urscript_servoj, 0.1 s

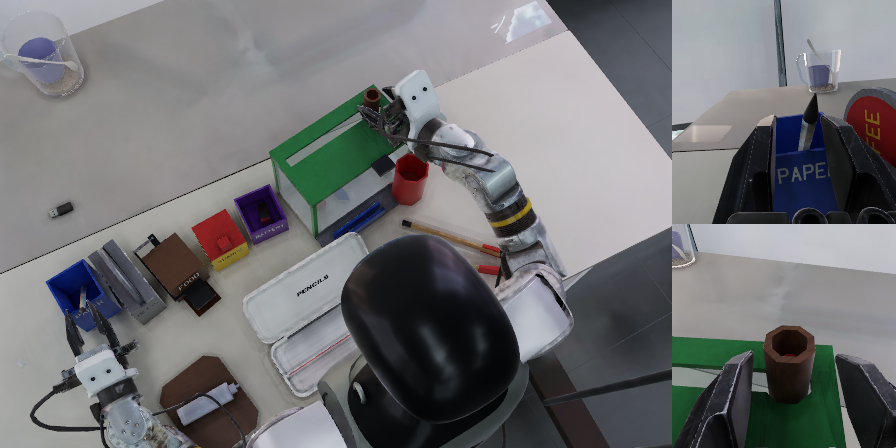R joints -22 -34 -10 -19 34 51 5, 387 -189 150, 92 21 -33, 22 -98 0, 45. L joints -1 25 20 21 -25 -28 -27, 317 313 108, 99 -1 17, 1 -100 -8, 24. Camera -51 124 968, 34 -19 -92, -49 -87 0
servoj([-0.3762, -0.5979, -0.1674, -0.3333, 0.5943, 0.8844, 0.0842]) # right
rq_move(115) # right
servoj([-0.0102, 0.4344, 0.3533, 0.3611, -0.4429, -0.4890, -0.4626]) # left
rq_move(180) # left

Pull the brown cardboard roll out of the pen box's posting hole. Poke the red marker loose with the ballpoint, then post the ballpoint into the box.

servoj([-0.3869, -0.5982, -0.1625, -0.3326, 0.5921, 0.8803, 0.0867]) # right
rq_move(118) # right
servoj([-0.0173, 0.4358, 0.3465, 0.3551, -0.4342, -0.4816, -0.4541]) # left
rq_move(179) # left
